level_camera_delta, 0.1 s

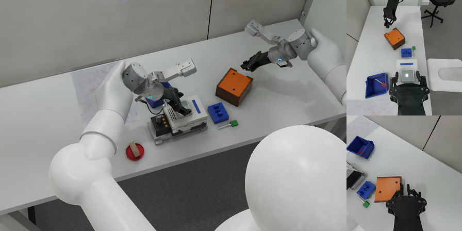R 266 1021 871, -53 77 36, 55 0 83, 13. L 30 977 670, 60 77 23, 36 0 -93, 65. Camera 1119, 0 84 54, 100 0 0

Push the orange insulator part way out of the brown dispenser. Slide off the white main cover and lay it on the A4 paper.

R500500500500500500499 L500500500500500500502
